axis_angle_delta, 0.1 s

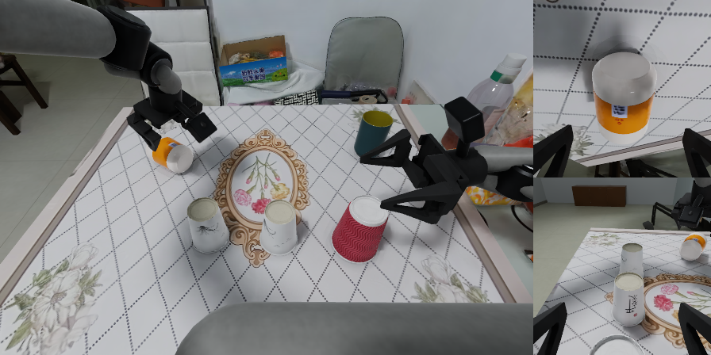R 332 -101 172, -7 99 -14, 100 7 0, 89. L 528 277 105, 16 24 -96, -84 54 0, 89. Base. Camera 62 61 452, 70 1 -72, 1 -100 0

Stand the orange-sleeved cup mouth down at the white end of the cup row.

right rotation: -0.22 -0.87 -0.44 0.1; gripper: 9.0
left position: 0.4 0.1 -0.2; rotation: 0.18 -0.98 -0.02 0.3; gripper: 8.5
base: 0.0 0.0 0.0
